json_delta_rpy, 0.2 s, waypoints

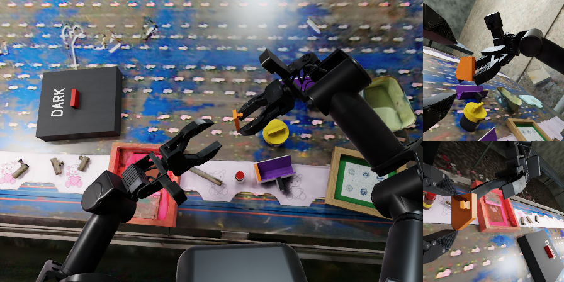R 450 -9 186, -38 74 -56, 88 10 -47, 59. L 417 60 215, 60 -79 -12, -44 -20 -87, 82. Camera 153 -3 1015, 28 9 -95, 4 -100 -8

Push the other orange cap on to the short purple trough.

{"right": {"position": {"x": 0.8, "y": 1.8, "z": 2.1}, "rotation": {"roll": 0.3, "pitch": -0.1, "yaw": -0.2}, "grip": 0.18}, "left": {"position": {"x": -0.3, "y": -0.1, "z": 0.2}, "grip": 0.80}}
